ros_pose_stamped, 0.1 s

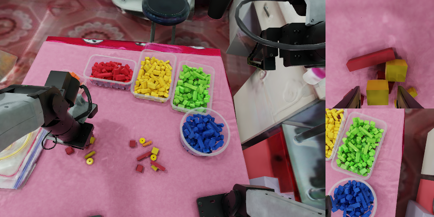R 280 -277 313, 48 -1 -88, -1 -100 0, 98. L 238 190 36, 0 0 -100, -36 -93 0, 36. Camera 66 12 560, 43 -15 -89, -14 -99 9
right_pose: {position: {x: 0.2799, y: -0.2770, z: 0.3132}, orientation: {x: 0.968, y: -0.007, z: 0.249, w: 0.002}}
right_gripper: {position: 0.0982}
left_pose: {position: {x: 0.2380, y: 0.1904, z: 0.0359}, orientation: {x: -0.983, y: 0.184, z: 0.002, w: 0.002}}
left_gripper: {position: 0.0361}

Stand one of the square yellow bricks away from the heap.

right_pose: {position: {x: 0.2800, y: -0.2770, z: 0.3132}, orientation: {x: 0.968, y: -0.007, z: 0.249, w: 0.002}}
left_pose: {position: {x: 0.2380, y: 0.1904, z: 0.0355}, orientation: {x: -0.983, y: 0.184, z: 0.003, w: 0.002}}
left_gripper: {position: 0.0327}
